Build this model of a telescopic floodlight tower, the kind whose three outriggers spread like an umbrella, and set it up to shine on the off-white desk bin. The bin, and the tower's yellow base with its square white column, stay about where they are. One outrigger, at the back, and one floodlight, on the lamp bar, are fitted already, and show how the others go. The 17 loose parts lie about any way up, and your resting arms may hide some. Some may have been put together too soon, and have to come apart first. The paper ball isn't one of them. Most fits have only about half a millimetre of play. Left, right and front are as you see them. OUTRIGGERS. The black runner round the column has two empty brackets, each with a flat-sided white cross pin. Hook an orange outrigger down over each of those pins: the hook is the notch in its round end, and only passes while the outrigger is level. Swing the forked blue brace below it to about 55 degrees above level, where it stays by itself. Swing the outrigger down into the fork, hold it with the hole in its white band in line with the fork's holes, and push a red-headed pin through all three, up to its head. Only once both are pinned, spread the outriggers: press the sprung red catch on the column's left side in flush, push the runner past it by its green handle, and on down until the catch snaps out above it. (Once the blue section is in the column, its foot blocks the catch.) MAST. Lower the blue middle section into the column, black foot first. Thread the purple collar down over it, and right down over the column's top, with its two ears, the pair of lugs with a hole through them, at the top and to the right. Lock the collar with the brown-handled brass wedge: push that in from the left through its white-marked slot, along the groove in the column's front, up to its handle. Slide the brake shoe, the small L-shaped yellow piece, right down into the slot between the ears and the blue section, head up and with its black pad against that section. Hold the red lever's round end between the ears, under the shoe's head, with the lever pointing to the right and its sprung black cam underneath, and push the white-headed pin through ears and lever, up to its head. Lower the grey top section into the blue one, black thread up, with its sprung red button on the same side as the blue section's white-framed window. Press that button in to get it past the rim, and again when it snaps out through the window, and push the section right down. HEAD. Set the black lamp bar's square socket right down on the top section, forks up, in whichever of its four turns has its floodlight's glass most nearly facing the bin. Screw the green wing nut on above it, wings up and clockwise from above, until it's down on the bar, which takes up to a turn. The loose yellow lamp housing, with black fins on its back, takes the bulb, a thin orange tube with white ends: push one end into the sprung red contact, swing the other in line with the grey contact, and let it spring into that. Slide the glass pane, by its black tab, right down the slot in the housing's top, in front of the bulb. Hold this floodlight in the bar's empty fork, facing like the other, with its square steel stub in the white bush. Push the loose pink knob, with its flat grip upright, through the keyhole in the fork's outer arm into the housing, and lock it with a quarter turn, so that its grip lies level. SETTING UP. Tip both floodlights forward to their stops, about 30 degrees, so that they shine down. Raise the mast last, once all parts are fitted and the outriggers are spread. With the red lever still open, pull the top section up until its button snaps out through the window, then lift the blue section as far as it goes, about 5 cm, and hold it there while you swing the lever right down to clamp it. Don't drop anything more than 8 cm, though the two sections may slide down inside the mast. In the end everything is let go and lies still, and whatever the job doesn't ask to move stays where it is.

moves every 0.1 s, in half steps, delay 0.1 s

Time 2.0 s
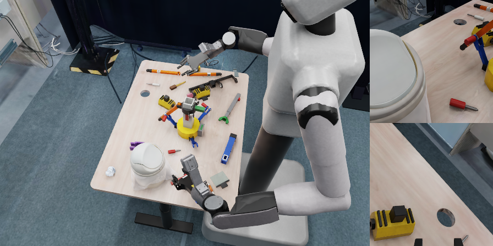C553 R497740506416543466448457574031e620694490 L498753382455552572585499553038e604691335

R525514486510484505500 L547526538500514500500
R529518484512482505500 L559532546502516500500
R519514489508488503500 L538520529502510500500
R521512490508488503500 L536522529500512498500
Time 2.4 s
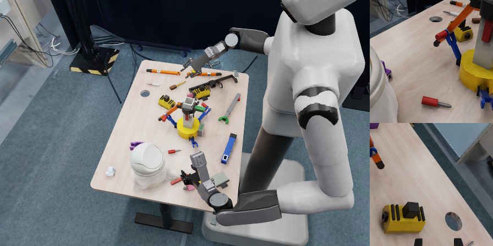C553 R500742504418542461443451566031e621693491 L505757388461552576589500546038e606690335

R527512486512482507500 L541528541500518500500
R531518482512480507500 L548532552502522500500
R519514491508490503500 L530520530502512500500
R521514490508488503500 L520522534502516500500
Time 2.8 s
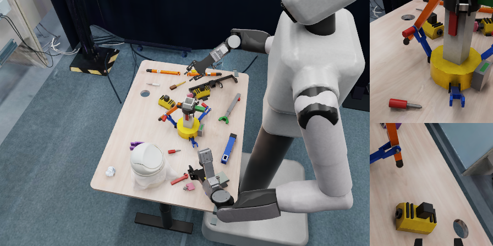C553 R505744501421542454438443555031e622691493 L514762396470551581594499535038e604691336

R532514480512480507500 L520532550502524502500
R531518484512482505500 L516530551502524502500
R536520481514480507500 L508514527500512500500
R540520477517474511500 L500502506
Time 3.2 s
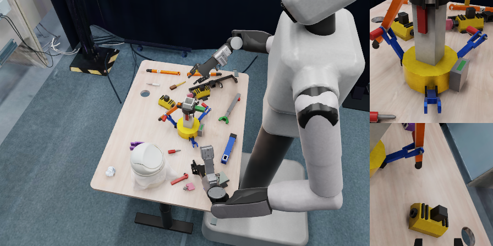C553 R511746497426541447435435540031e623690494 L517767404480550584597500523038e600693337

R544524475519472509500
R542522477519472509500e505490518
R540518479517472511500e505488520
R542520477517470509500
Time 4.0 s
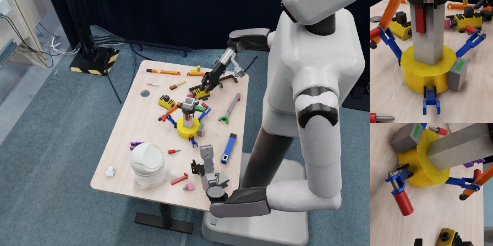C553 R525753488442546433440420496031e624685503 L517767404481550584597500522038e599694337

R519510489512480507500e497476538
R521510493512482505500
R512506497508490503500
R508502495510486505500
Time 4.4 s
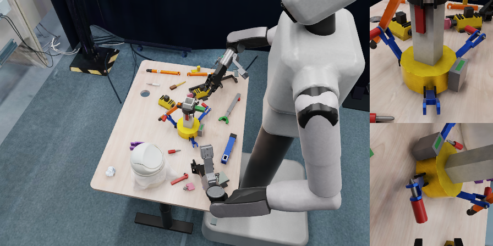C553 R528755487448549430445418484031e624681509 L517767404481550584597500522038e599694337

R513504493514480507500e489468543
R509502493512480507500e486460553
R514508495516474507500
R508504495517472511500
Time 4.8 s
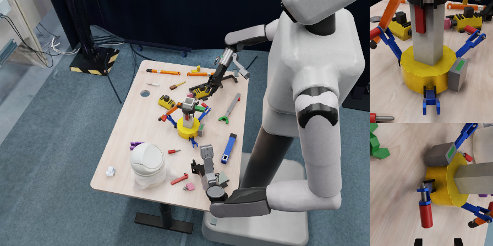C553 R531756485456553428453418468031e622677514 L517767404481550584597500522038e599694337

R502500498512484507500e484476529
R498498500504496502500e491482519
hold
hold
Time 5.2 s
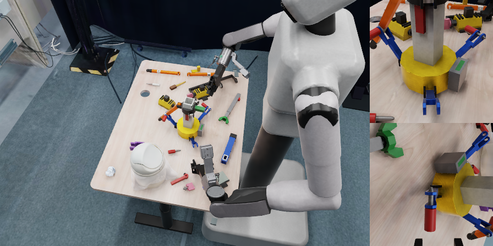C553 R531756485459555428458418461031e619674518 L517767404481550584597500522038e599694337

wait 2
R493514491494500504500 L497496514506500500500
R485530481489500509500 L494490526512500503500
R482540475489500509500 L491486537518500503500
R480538472489500507500e458520495 L491486541520500503500
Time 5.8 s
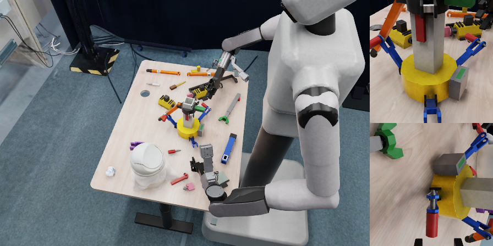C553 R529761482457549424462414466031e616677517 L516765408480543588598500522038e598695338

R485522483494502506500e470506502 L494492528512498503500
R493514487 L496496524508498501500
R493512489 L494496528510498503500
R493512487 L494496528510500503500
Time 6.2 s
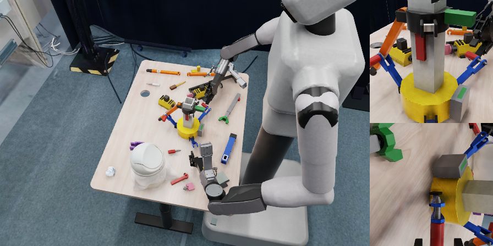C553 R526764479455546423464412469031e611679516 L515763414479536591598501522038e595696341

R493510487 L494500522
R493510487 L495502518
R493510487e488500503 L495504516502498500500
R497506492e487496507 L497504510e492500495
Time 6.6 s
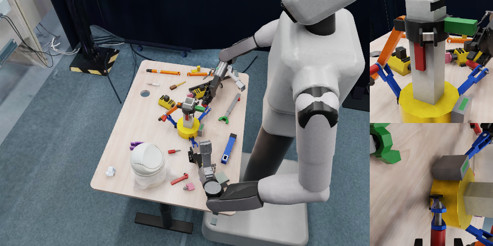C553 R524765476454545423465412469031e610680515 L513764418479534592598501522038e594697343

R502504500 L497504510e490500493
L499506510
L497506514
L497506510
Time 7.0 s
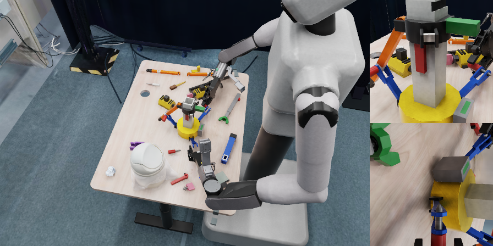C553 R525766476455545423464412469031e609680516 L513764420479533592597501522038e592697343

R500502502500500500475 L498502506502500498472
R500502500500500500475 L498502502502498500472
R500500500500500500486 L500500500500498500482
R500500500500500500493 L500500500500500500489
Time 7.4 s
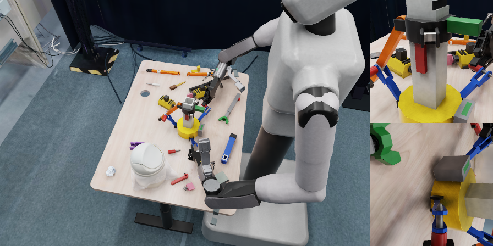C553 R525766476455545423464412469014e609680516 L513765420479533592597500522021e592697344

R500500498500500500493 L500500500500500500489
R500500498500500500493 L500500500500500500489
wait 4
R498494498507500492490 L500496504490498497490
R494488496515500485490 L499490508480498495490
R491478491515498483490 L499488512476498494490
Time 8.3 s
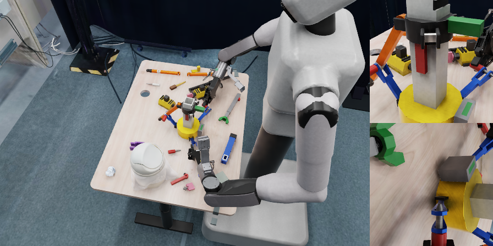C553 R525766476458553427458417463014e610679516 L512764421479540589597500522021e593697343

R489476489515498483490 L499488512476500494490
R489476489515500485490e501478520 L499488512476500494490
R489478489515500485490e492476525 L499490512476498494490
R491484489519498483490 L499490514476498494490
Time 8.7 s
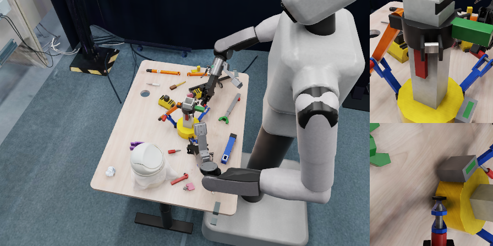C553 R523763475465565433449426456014e612677518 L512761423481554582598500522021e596696343

R489482487517496483490 L499490514476500494490e490500493
R487482487515498485490 L499494508486500497490e491500489
R489486489513498487490 L502498504
R491488489511498491490
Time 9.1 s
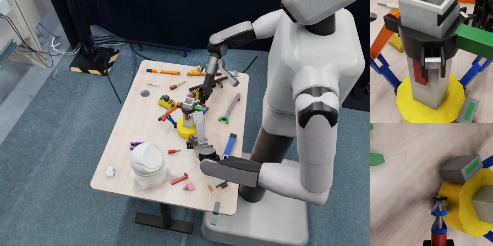C553 R521760473475578443439441446014e609675520 L512760425483565574597500523021e595696342

R492492493504498496490
R496496496
hold
hold
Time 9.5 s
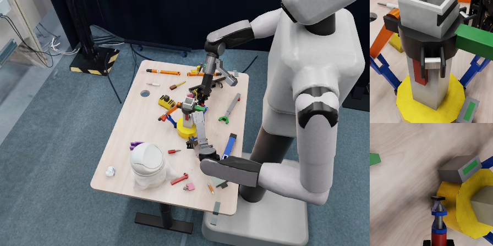C553 R520760472477580444439443445014e607675521 L512760425483565574597500523021e595696342

hold
R498498498502500498490
hold
R494498502
R490498505
R489498507
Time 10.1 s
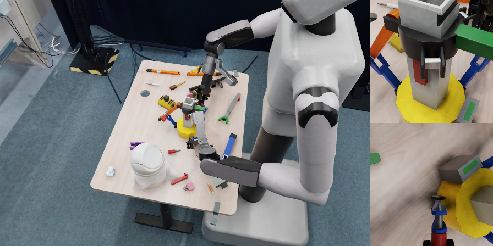C553 R520759473478580445438444444014e606675521 L512760425483565574597500523021e595696342

R489500509
R491500509
R491500509
R491500509
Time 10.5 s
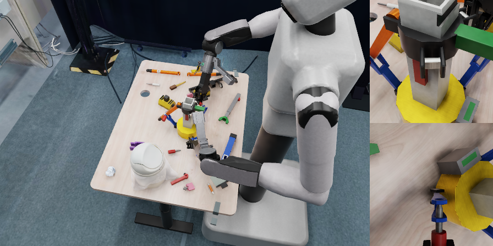C553 R518759474478580445438444444014e605676521 L512760425483565574597500523021e595696342

R489500511
R491500509
R491500509
R489500509
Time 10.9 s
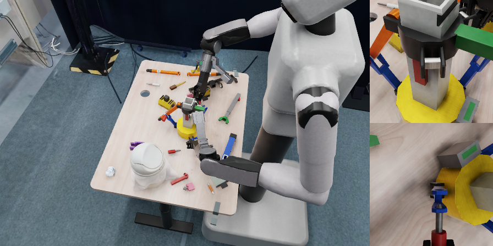C553 R516759476478580445439444444014e604676520 L512760425483565574597500523021e595696342

R491500509
R491500507
R491502509e485494507
R491502507e485492507
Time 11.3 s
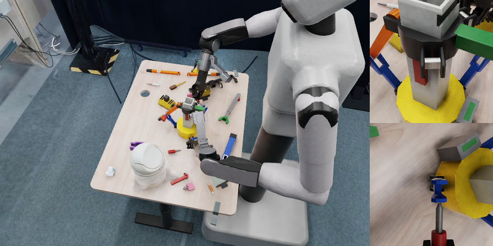C553 R514759477478580444439444444014e602676521 L512760425483565574597500523021e595696342

R495502508
R498500504
hold
hold
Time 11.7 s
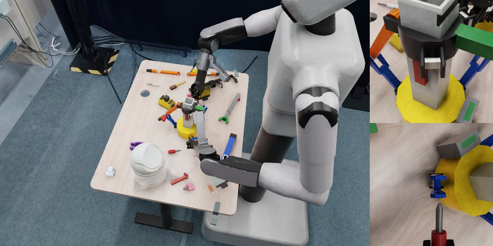C553 R514759478478580445438444444014e601675521 L512760425483565574597500523021e595696342

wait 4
L500502500500500500514
L500502500500500500509
L500502500500500500506
hold
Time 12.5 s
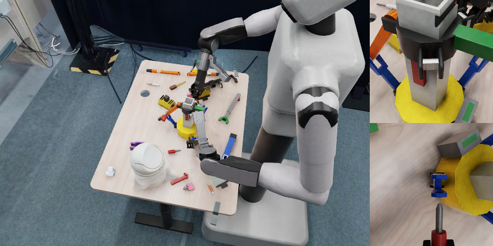C553 R514759478478580445438444444014e601675522 L512760425483565574597500522030e595696342

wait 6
R497494510502506496490 L501490488
R495486520505510492490 L504480476
R504474522509518489490 L508472467
R514466521511526487490 L511470463
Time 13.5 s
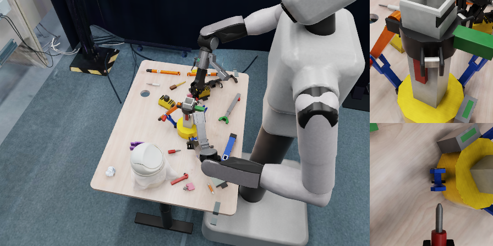C553 R514757481477583449430450449014e602673523 L512757422483565574597500523030e596695340

R527472512511528485490 L506482476
R534480506511528483490 L503494490
R538486497509528483490 L504498498
R539490493511528483490
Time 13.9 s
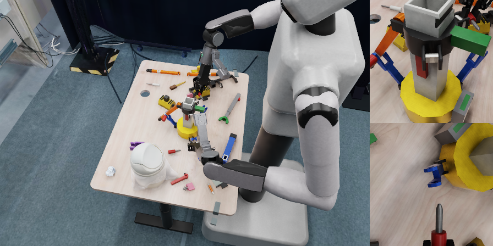C553 R519753483478589460417461461014e607668526 L513755419482565574597501523030e598694338

R541500485511528483490
R538504481509528485490
R540512479509528485490
R536516477509528485490
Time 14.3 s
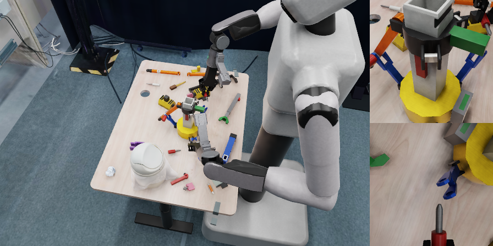C553 R527753482482595474405477481014e610668526 L513755419483565574597500523030e598694338

R536524471509528483490
R532530470509528483490
R526536470507528482490
R520540473507528484490e475530480
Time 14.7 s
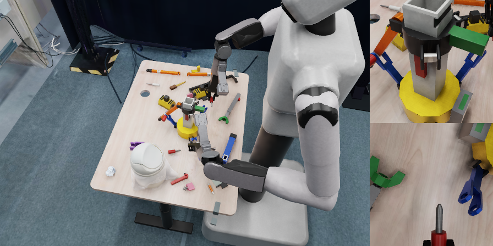C553 R534760477490598485400490501014e610673522 L513755419483565574597500523030e598694338

R513546481507526484490e469526484
R507544488509522487490
R501530490507514492490
R501524490500506496490
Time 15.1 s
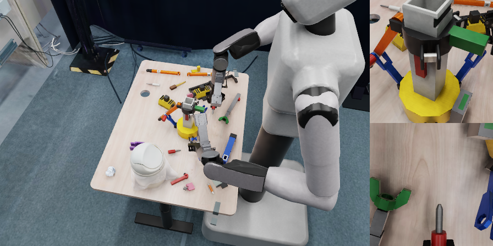C553 R536768475497600491401499517014e606678518 L513755419483565574597500523030e598694338

R498526498500504498490e484502499
R500524498e484500503
R500516504502502498490
R500514502
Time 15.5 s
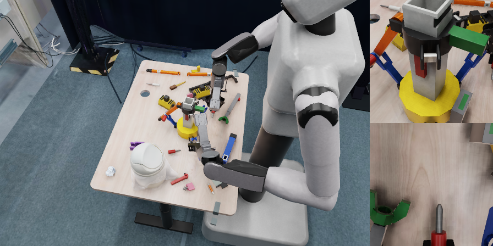C553 R537772475498600492402500519014e604680517 L513755419483565574597500523030e598694338

R498514498
R498516498
R498516500e490498503
R500512500e490496505
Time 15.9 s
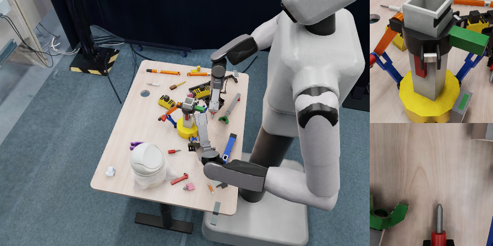C553 R536775474498600491402500520014e603680516 L513755419483565574597500523030e598694338

R500506504
hold
hold
hold
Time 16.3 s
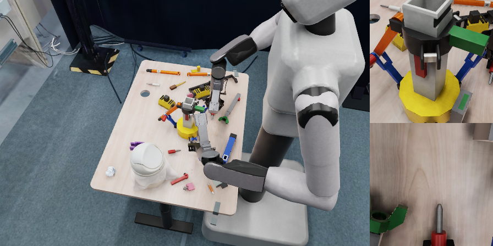C553 R536776475499600492402500519014e602680517 L513755419483565574597500523030e598694338

hold
R500502500
R500504498
R500506498
R500506498
R500506498
R500506498
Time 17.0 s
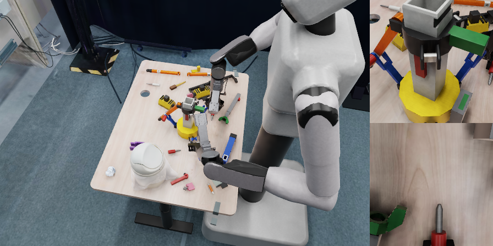C553 R536777475499600492402500520014e602680517 L513755419483565574597500523030e598694338

R500500500
hold
R500498500
R502496500
hold
R500498500500500500514
R500500500500500500510
R500500500500500500507
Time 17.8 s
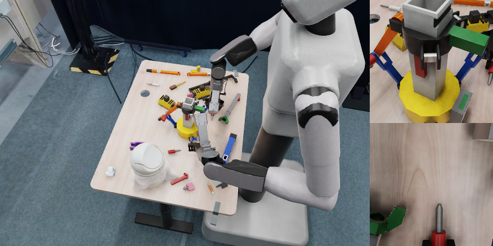C553 R536777475498600492402500519023e602680517 L513755419483565574597500523030e598694338

hold
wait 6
R498480500
R498460500
R497444520498506506500
